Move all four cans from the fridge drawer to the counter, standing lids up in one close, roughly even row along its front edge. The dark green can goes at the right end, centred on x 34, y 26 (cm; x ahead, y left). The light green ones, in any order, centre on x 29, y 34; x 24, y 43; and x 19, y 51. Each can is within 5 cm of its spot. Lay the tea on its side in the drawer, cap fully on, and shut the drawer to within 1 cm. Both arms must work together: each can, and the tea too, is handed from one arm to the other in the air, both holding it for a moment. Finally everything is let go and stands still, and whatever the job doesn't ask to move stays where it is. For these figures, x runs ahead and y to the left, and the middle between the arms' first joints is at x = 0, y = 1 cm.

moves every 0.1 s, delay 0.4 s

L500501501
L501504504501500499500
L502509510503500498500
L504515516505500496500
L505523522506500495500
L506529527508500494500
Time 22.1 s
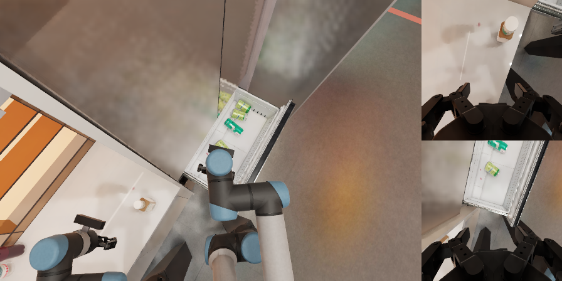C572 R504715286498600502597502477085 L396717225499600499597501474085

L507534531510500492500
L507539534512501491500
L508542535514501490500
L508544536516502490500
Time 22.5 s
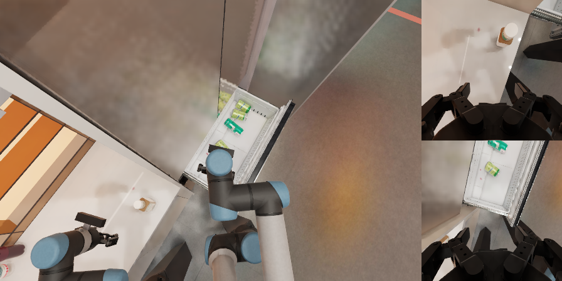C572 R504715286498600502597502477085 L397720229501600504597500474085

L508545534517502490500
L508545532518503490500
L508544528519503490500
L508542524520504490500
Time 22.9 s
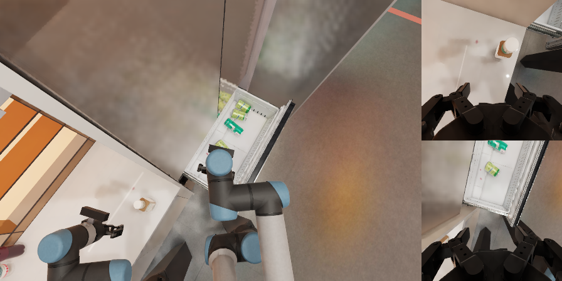C572 R504715286498600502597502477085 L399728237508599514596496474085

L508539518521504491500
L508536512521505491500
L509532506521505492500
L510528500521505493500
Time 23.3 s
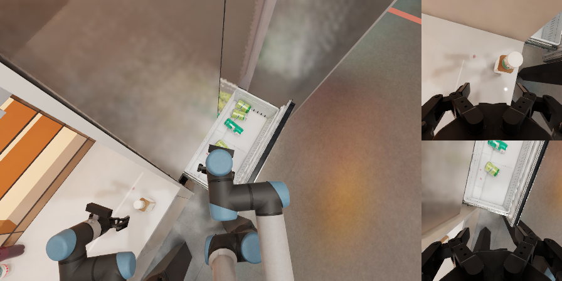C572 R504715286498600502597502477085 L401738246517594529595492471085

L511524495521506494500
L511519490520506495500
L512515486520506495500
L512511482519506496500
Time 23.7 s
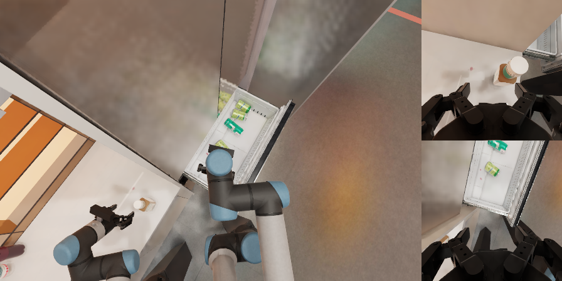C572 R504715286498600502597502477085 L403746250525586544593491465085

L512508480517505497500
L512506479515505497500
L511504479513504498500
L510503481511504499500
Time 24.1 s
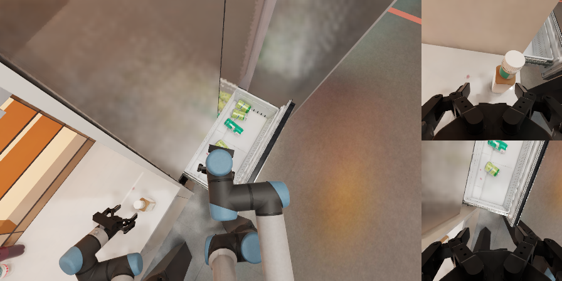C572 R504715286498600502597502477085 L405750249531576557591494459085

L508502484509503499500
L506502487506502499500
L504502491504501499500
L503502493
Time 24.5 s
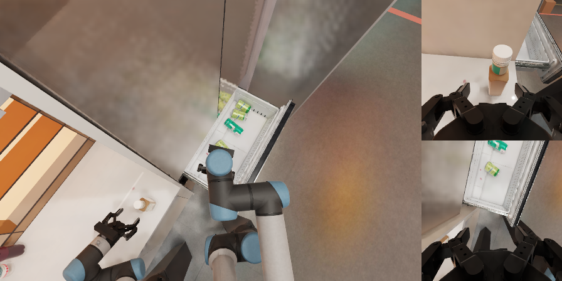C572 R504715286498600502597502477085 L408751245535566566589498455085

L502502495
L501502497
L501503497
L500503498
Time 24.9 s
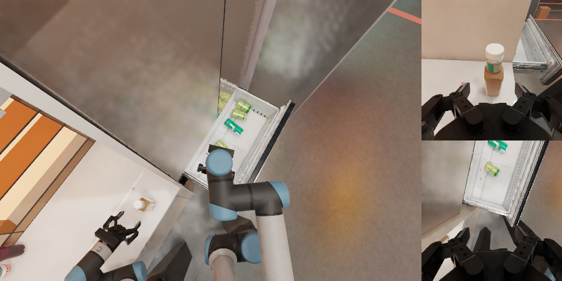C572 R504715286498600502597502477085 L409751242537562570588500453085

L500503498
L500502498
hold
hold
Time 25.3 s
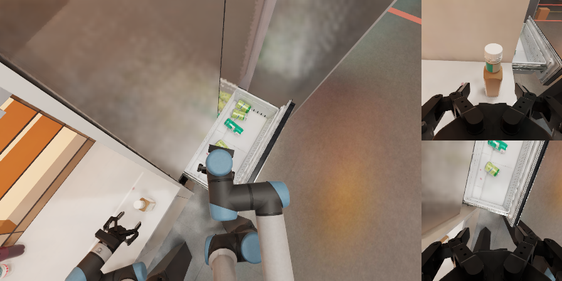C572 R504715286498600502597502477085 L410751242537561570588500453085

hold
hold
hold
L501502505
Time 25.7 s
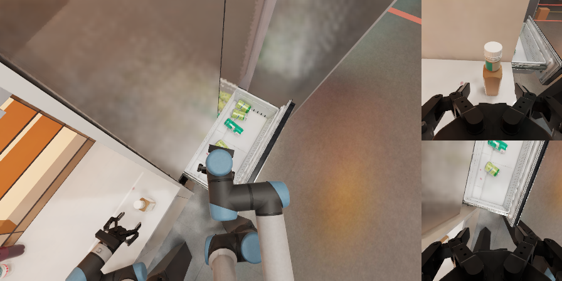C572 R504715286498600502597502477085 L410752241537561570588500453085

L505509515500501501500
L511519528
L517529539500502501500
L523537546
L526539545
L523534537
L517524525
L511514516
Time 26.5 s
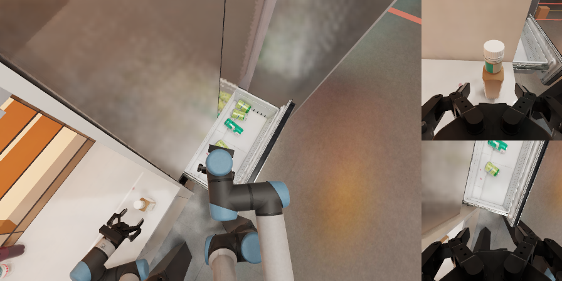C572 R504715286498600502597502477085 L412756246537562569588500453085

L506507509
L503503505
L502501504
L501500503
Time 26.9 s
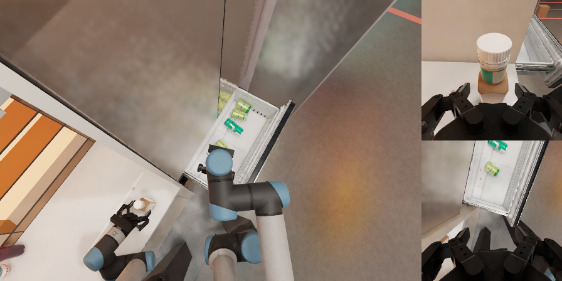C572 R504715286498600502597502477085 L417764255538562569588500452085

L501500502
hold
hold
hold
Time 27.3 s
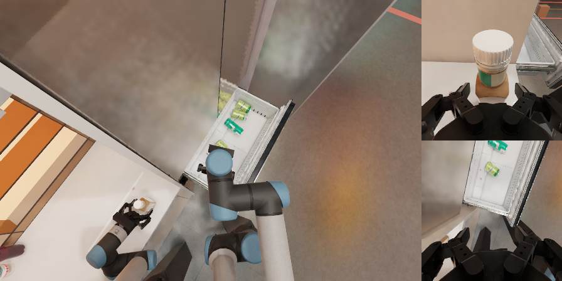C572 R504715286498600502597502477085 L418766256538562569588500452085

hold
hold
L500499500500501500460
L500499500500501500460
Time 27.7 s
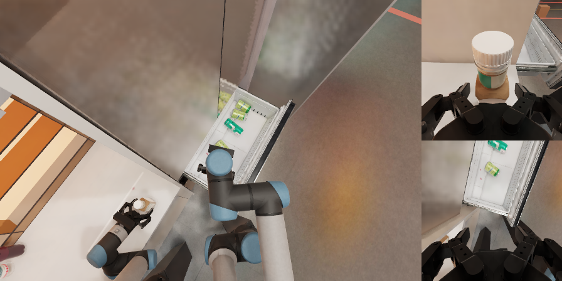C572 R504715286498600502597502477085 L418766257538562569588500452085

L500499500500501499460
L499498500
L499498500500500500460
L499498500500500500474
L500492500500500500486
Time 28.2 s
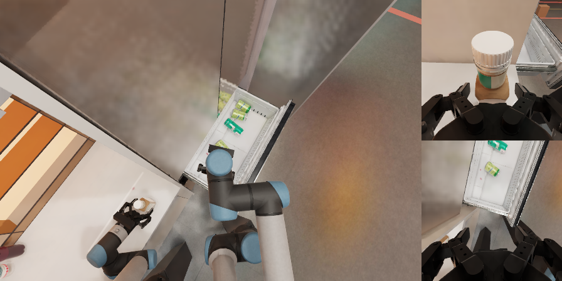C572 R504715286498600502597502477085 L418766257538562569587500451079

L500486500500500500486
L500481500501500500486
L500477500
L500476500
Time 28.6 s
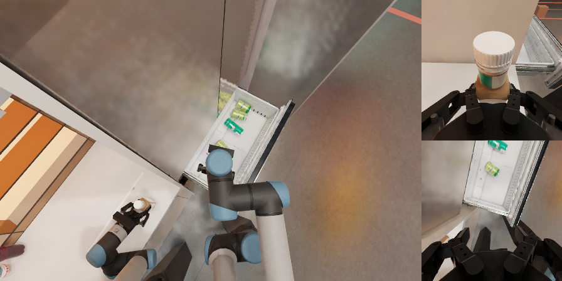C572 R504715286498600502597502477085 L418765257539562568587500451048

L500475501
L500474501
L500479501
L500485501
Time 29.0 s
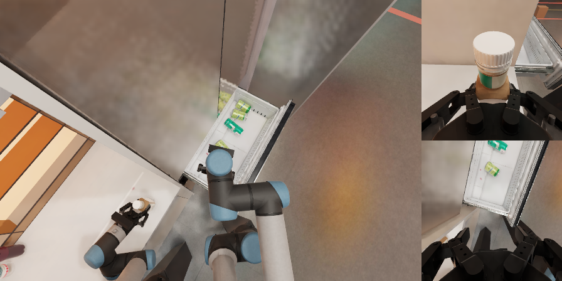C572 R504715286498600502597502477085 L418762257539562568587500451048

L500491500
L501495500
L501497500
L501498501
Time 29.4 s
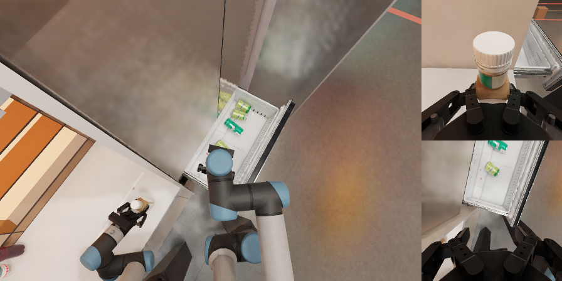C572 R504715286498600502597502477085 L418756257539562569587500451048

hold
hold
hold
hold
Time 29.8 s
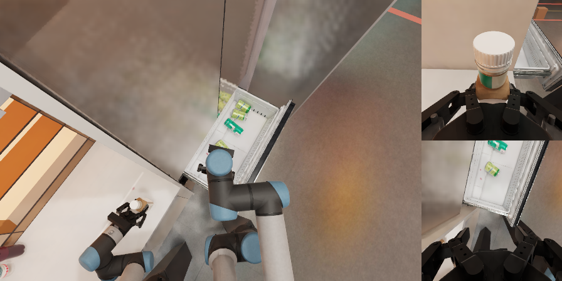C572 R504715286498600502597502477085 L418755257539562569587500451048

R499504497498500501500
R497513489492500503500
R492527477482501507500
R487540462471502511500
R481548447460504516500
R474547434451507521500
R467539425444511526500
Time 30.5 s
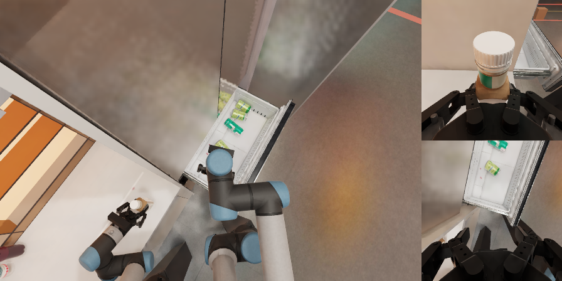C572 R504716285497600500597503477085 L418754257539561569587500451048

R460524424440516530500
R455507429438521532500
R453490441438525532500
R454476456441528530500
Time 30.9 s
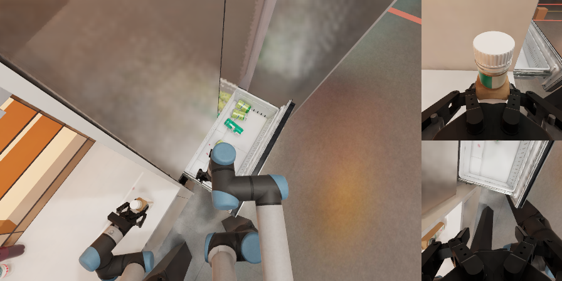C572 R500726273485595471596507473085 L418754257539561569587500451048

R457468473446530527500
R463465488452529523500
R470468499461525518500
R479475504471519513500
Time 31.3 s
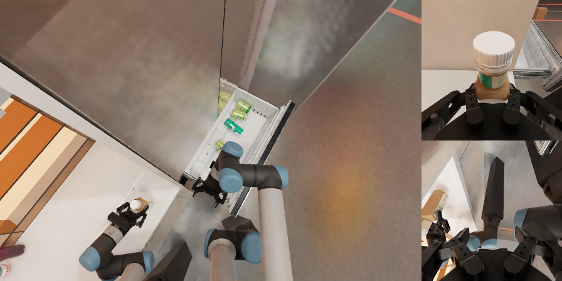C572 R490731255457562434588511454085 L418754257539561569587500451048

R487483505481513508500
R493490504489507505500
R497495502494504502500
R499498501497502501500
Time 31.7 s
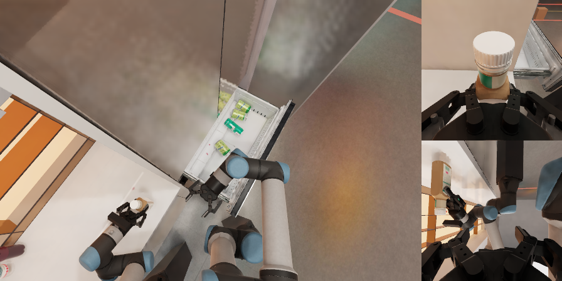C572 R481723250433522429573504432085 L418754257539561569587500451048

hold
hold
hold
L506495500
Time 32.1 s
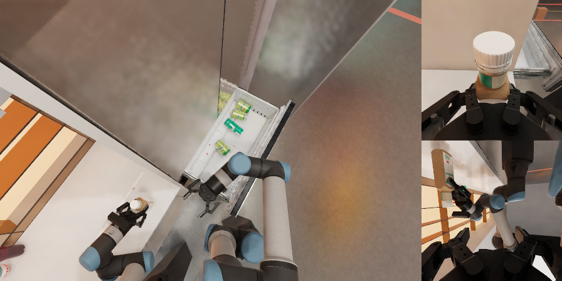C572 R478720251426510433567499426085 L418754257539561569587500451048

L522481502502503499490
L546460501505507498490
L573438497508512496490
L595420488511516494490
L579433487509514495490
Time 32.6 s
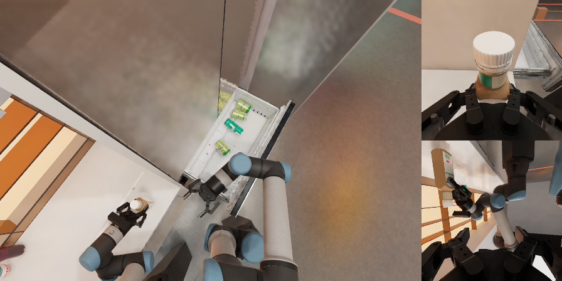C572 R478719251426509434566498425085 L419754257539561569587500451048

L586426475510516492490
L586425464510517490490
L585423454510518488490
L576429450508517488490
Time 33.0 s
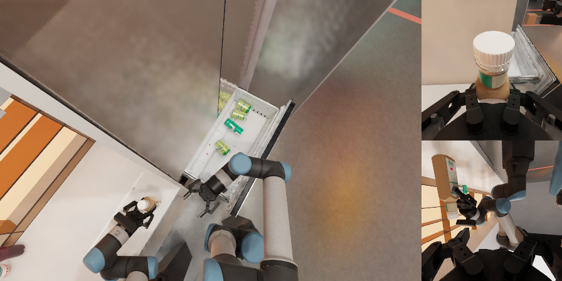C572 R478719251426509434566498425085 L434741257546556569583501444048

L558444456506514490490
L537463468504509493490
L521479480502506496490
L510490489501503498490
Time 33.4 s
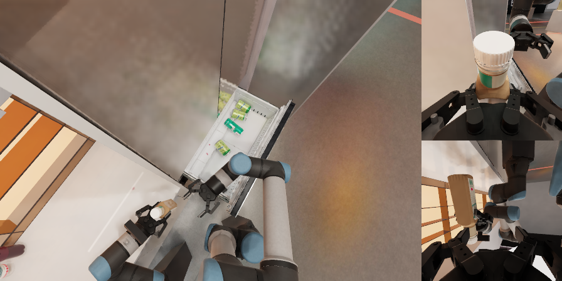C572 R478719251426509434566498425085 L454723250559547566574500433048

L505496494
L502498497
hold
hold
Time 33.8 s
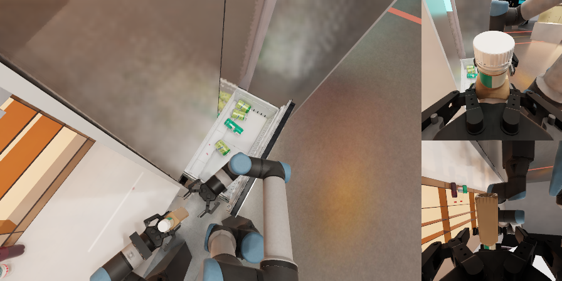C572 R478720251426509434566498425085 L465712242568540561567499426048

hold
hold
hold
hold
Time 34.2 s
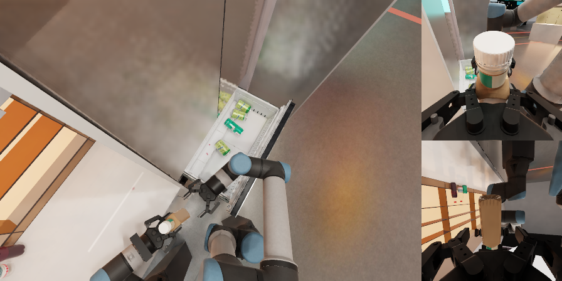C572 R478720251426509434566498425085 L466711241569539561567498425048

R485502490
R459505468
R447507456
R454506460
R468505471
R482503482
R491502491
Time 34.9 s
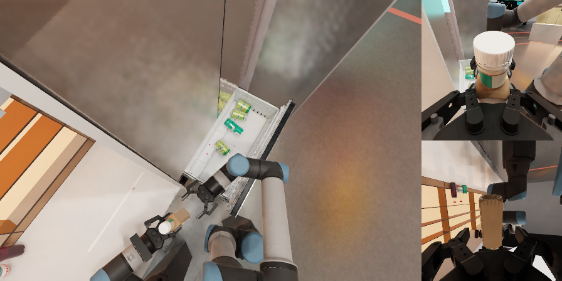C572 R475720249426509434566498425085 L466711241569539561567498426048

R496501495
R498501498
hold
hold
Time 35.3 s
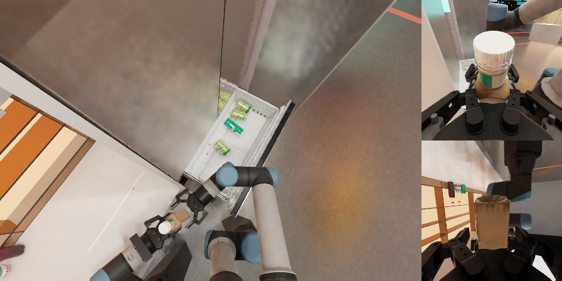C572 R466721241426509434567498425085 L466711241569539561567498426048

hold
hold
hold
R501499500500500500460
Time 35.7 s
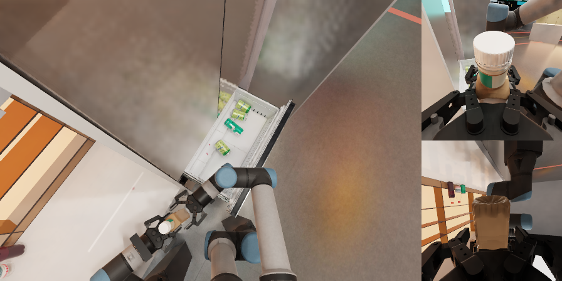C572 R465721240426509434566498425085 L466711241569539561567498426048

R501499500500500500460
R501499500500500500460
hold
R500499500500500500461
R500499500500500500476
R500500501500500500486
